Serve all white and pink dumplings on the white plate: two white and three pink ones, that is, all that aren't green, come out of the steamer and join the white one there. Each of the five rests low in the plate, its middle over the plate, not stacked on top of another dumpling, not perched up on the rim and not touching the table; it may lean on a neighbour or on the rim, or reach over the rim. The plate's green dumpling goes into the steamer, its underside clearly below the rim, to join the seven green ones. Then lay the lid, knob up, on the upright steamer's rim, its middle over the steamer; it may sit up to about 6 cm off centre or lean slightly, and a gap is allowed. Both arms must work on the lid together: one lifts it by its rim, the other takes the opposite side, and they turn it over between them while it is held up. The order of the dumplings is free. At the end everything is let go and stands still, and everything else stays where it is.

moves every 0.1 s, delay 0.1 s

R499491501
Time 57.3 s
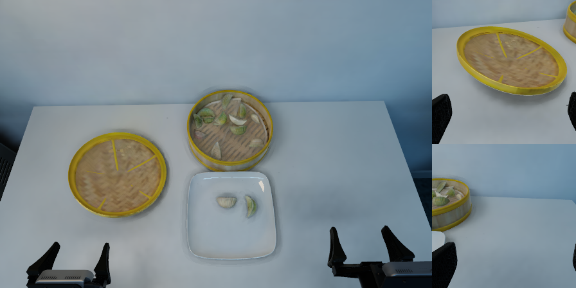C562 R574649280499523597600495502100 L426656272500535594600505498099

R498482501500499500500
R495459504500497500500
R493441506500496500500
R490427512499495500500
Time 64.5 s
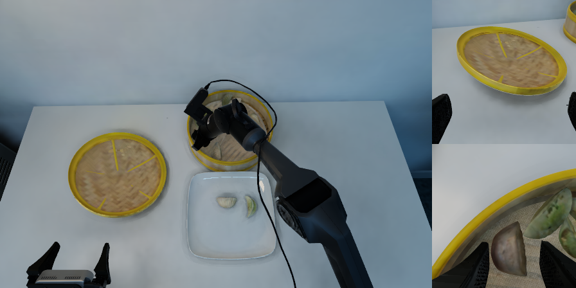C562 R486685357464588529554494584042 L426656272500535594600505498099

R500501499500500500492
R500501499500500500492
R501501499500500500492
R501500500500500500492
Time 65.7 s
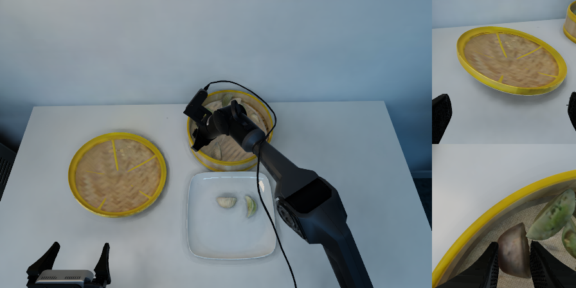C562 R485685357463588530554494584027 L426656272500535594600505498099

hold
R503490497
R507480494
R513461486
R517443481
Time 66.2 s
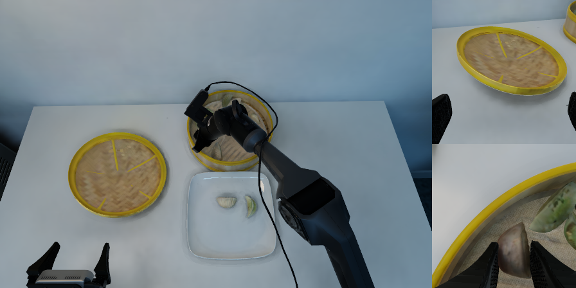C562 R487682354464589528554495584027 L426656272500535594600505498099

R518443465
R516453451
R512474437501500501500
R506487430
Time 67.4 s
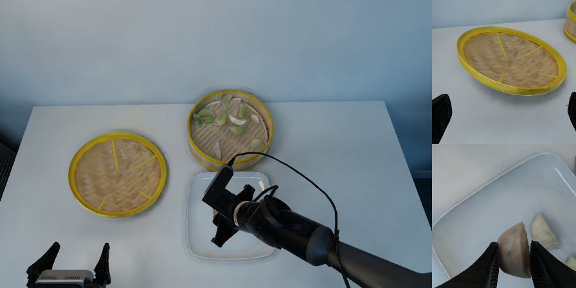C562 R501669288466590527554496584027 L426656272500535594600505498099

R482538496503499502500
R480544509503499502500
R481540513503499502500
R483533512502499502500
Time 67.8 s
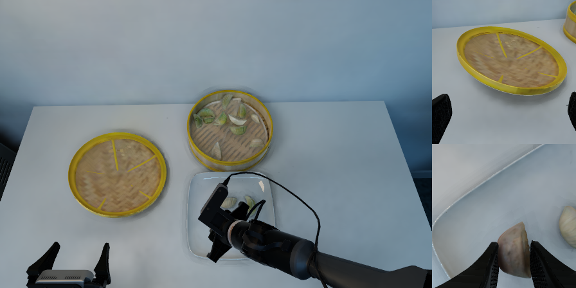C562 R498681287466590528555495583027 L426656272500535594600505498099

R486523509502498502500
R488516507501498502500
R490507506502498502500
R491502505
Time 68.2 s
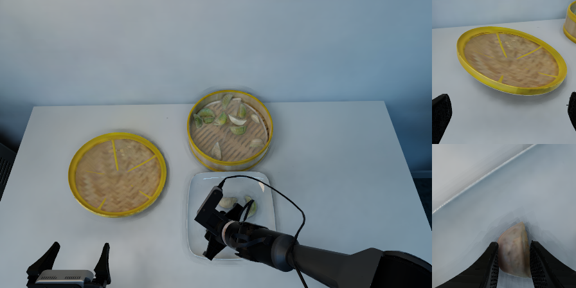C562 R495690288466589528555495583027 L426656272500535594600505498099

R492499505
R493499504
R492498504
R493499504
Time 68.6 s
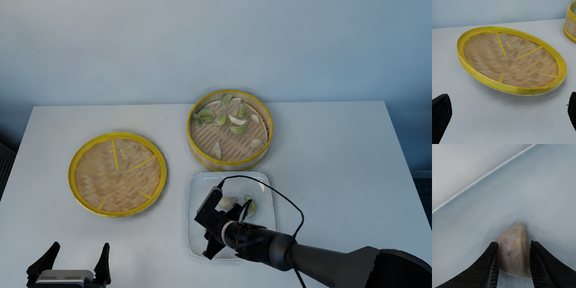C562 R495690289465589529555494583027 L426656272500535594600505498099

R494498503
R496499502
R498499501
hold
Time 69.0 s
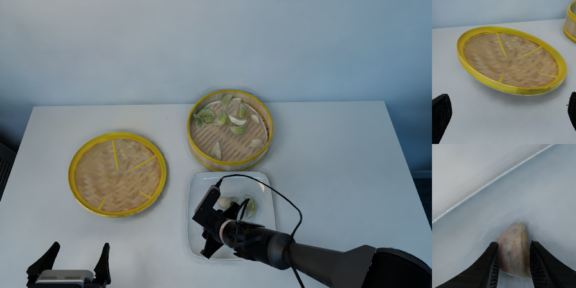C562 R493689290464588530554494584027 L426656272500535594600505498099

hold
hold
R500500500500500500518
R500500500499500500518
R500500500499500500511
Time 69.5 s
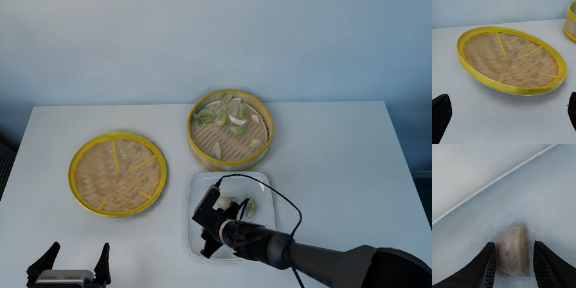C562 R493689290464588530554494584043 L426656272500535594600505498099

hold
hold
R502501500
hold
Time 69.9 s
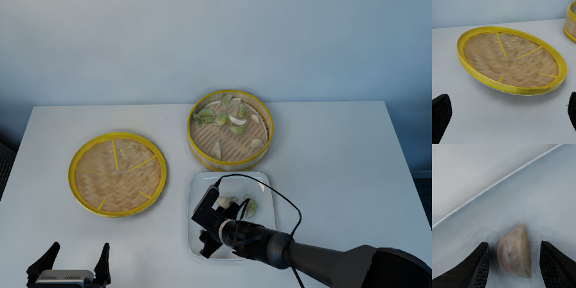C562 R493689290463588529554495584044 L426656272500535594600505498099

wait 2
R504492497500501500500
R507483495499502500500
R513464490499504500500
R517449486498506500500
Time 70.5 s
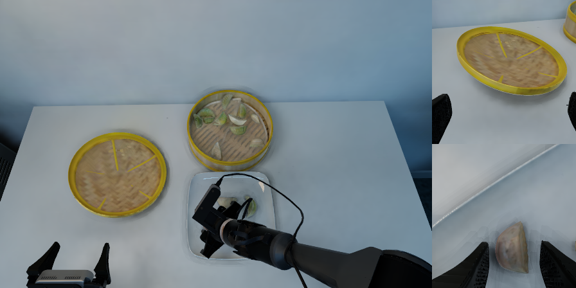C562 R494686289464588529555495583044 L426656272500535594600505498099

R519448494496510500500
R518453505494514501500
R513466529492521502500
R511477549490526503500
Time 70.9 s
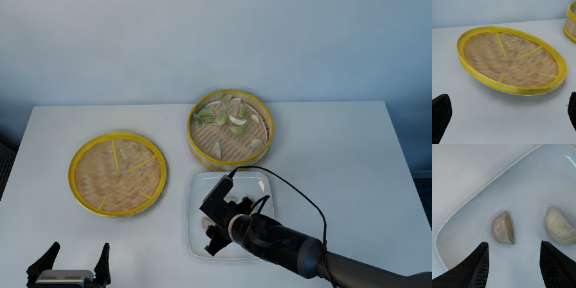C562 R499671290467590530565499576044 L426656272500535594600505498099

R509488564489531504500
R508497570487533504500
R507500572486535504500
R507500573486535504500
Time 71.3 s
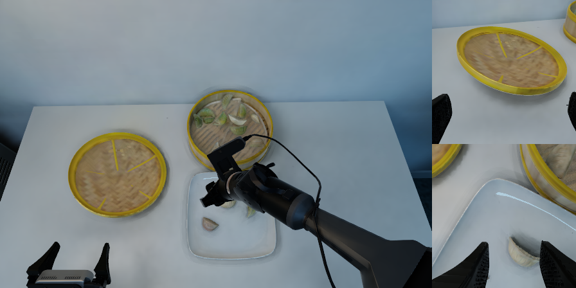C562 R501667312474592530586509550044 L426656272500535594600505498099

R506502565487533504500
R505505558488531503500
R503509539489525502500
R502512523491520502500
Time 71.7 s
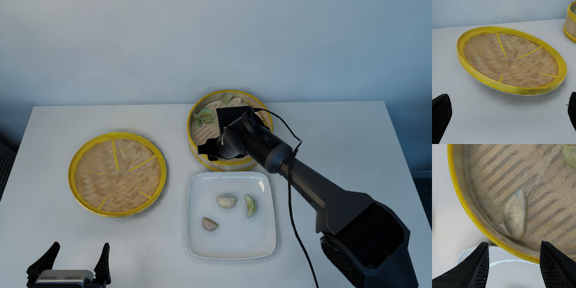C562 R502669337482595525598516510044 L426656272500535594600505498099

R501509508494512501500
R500504502497507501500
R500500500499503500500
R500498499
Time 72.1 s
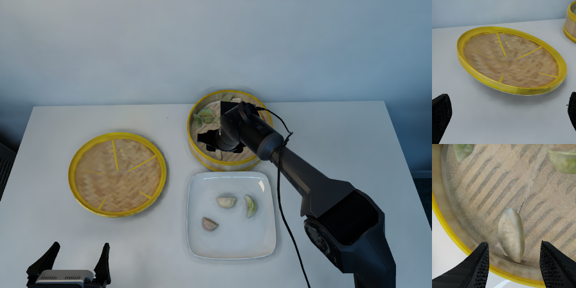C562 R502672339483596523599517500044 L426656272500535594600505498099

R500498499
R500498499
R500498499
hold
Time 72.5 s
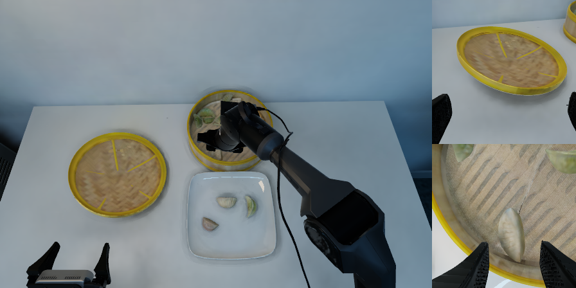C562 R502671339484596522599517499044 L426656272500535594600505498099

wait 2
R498507501
R497515502
R496524504
R495531506
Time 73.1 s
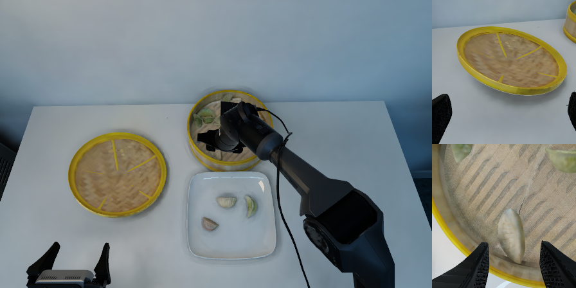C562 R502674339484596522599517498044 L426656272500535594600505498099

R495532506
R496529505
R497522504
R497516503
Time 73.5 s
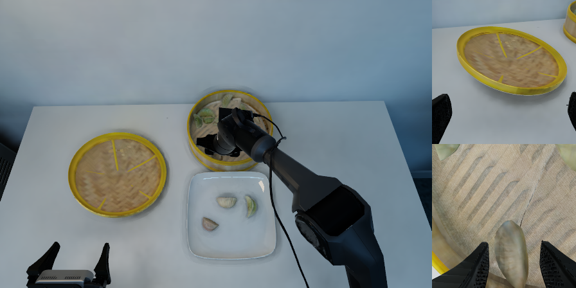C562 R501682341484596522599517498044 L426656272500535594600505498099

R498510502
R499507501
R499505500
R499505500
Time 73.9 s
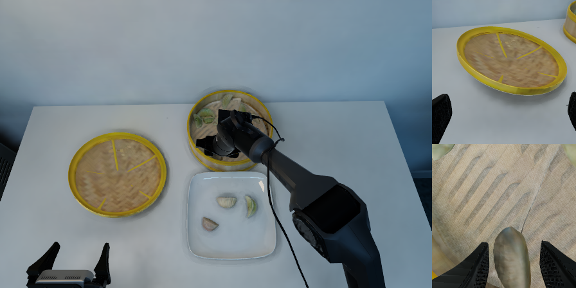C562 R500684341484596522598517498044 L426656272500535594600505498099

R499505500
R499505500
R500504499
R500503499
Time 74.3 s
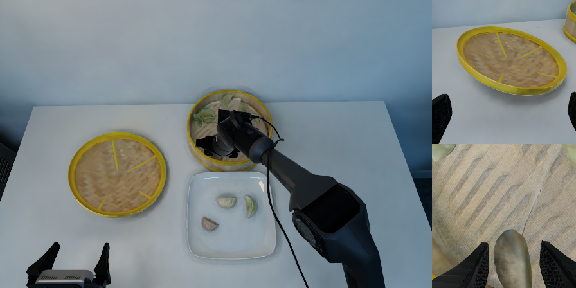C562 R500684342483596523598518498044 L426656272500535594600505498099

R500503498
R500502498
R500502498
R500502498
R500502498
R500501498
R500501498
R500501498
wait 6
R500501499499500500495
R500501499499500500495
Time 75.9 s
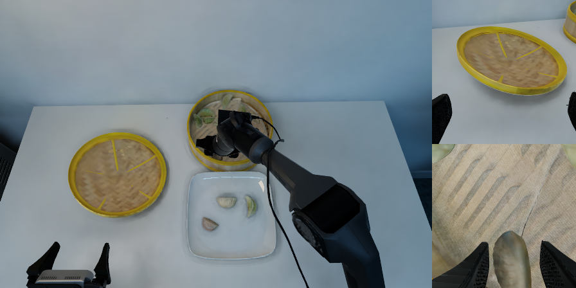C562 R500685342484596523598517498043 L426656272500535594600505498099

R500500500500500500492
R499500501500500501492
R499499501500500501492
R500499501500500500492
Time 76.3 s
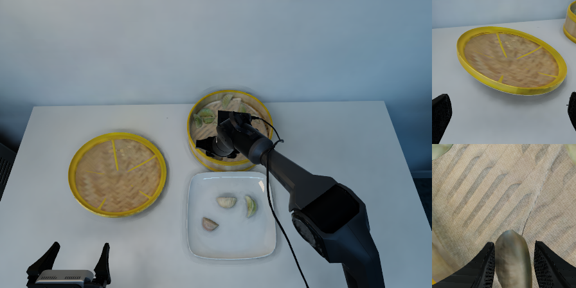C562 R500685341484596523599517499031 L426656272500535594600505498099

R501499501500501500492
R500498502501501501492
R500498502501501501492
R500498502500501501495
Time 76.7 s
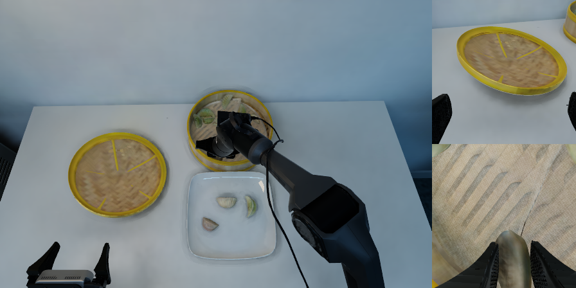C562 R500685341484596523599517499027 L426656272500535594600505498099

R501499501500501500495
R501499501500501500506
R500499502
R500499502
